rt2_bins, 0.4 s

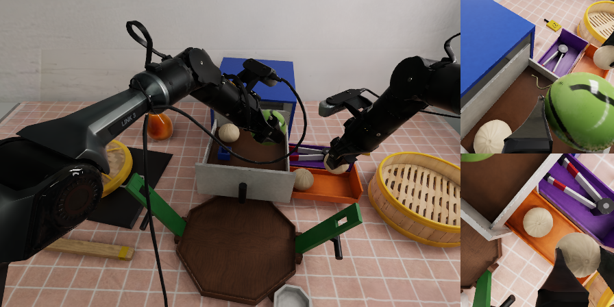R 430 -202 121, 27 18 -95, 55 -84 -1, 40. L 476 -52 166, 29 -66 -70, -88 -46 7, 74. Camera 15 33 510, 74 -1 -67, -1 -100 1

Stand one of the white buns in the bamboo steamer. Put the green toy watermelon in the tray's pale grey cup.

0 129 126 127 128 128 127 168 126 128 128 128 128 127 79
